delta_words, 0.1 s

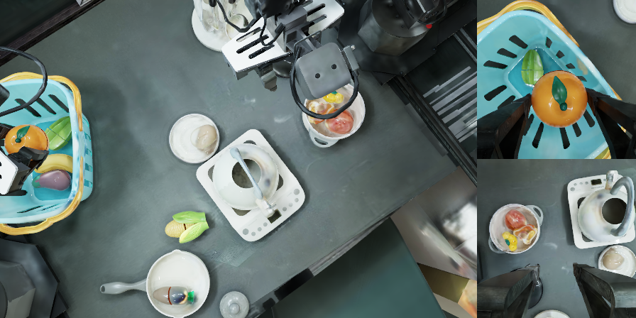R 68 488 190, 16 95 -27, -87 1 -49, 35. L -333 529 97, 19 93 31, 84 1 -54, 59. Camera 703, 0 99 14, 100 0 0

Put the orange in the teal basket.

R right 0 tipaway 0 open 1 L left 12 down 42 away 9 tipnear 1 close 41
